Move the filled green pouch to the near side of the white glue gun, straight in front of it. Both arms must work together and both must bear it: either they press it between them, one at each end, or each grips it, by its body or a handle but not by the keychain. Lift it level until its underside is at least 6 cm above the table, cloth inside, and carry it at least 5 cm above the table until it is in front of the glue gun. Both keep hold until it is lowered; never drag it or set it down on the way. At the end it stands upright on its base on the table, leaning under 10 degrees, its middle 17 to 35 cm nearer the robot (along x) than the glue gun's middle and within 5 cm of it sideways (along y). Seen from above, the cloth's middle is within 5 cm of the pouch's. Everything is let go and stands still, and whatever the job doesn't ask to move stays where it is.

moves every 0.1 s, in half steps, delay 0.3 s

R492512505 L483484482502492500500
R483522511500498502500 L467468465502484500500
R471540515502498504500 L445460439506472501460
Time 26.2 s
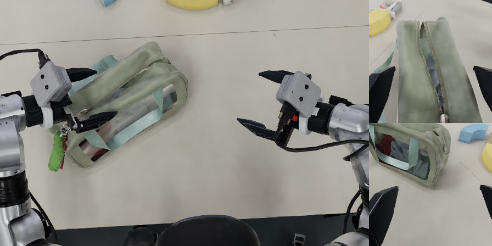C576 R526684307418541540544500590083e579685256 L467690311582542538547487412083e435684250

R462550521502498504500 L434460426510466501460
R458558522504496502500 L425472417514462501460
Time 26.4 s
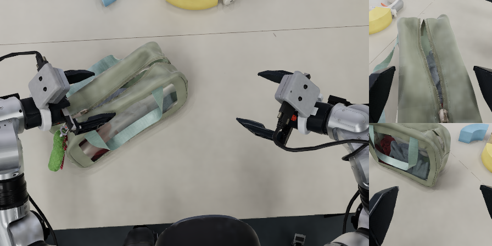C576 R525685307418541540544500590083e578686256 L465690309581543540549487414083e434684248

R458560522504496502500 L423474417518462504460e494512385
R460560523504496502500 L423494417518460504462e510522382
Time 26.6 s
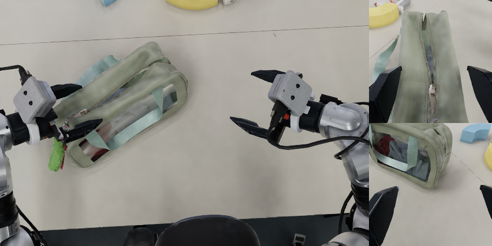C576 R521690309417539539543502590083e576689256 L457689301575544549560486421050e431685239

R458560520504496502500 L425506417518462504479
R460560521504496502500 L430530428518462506500
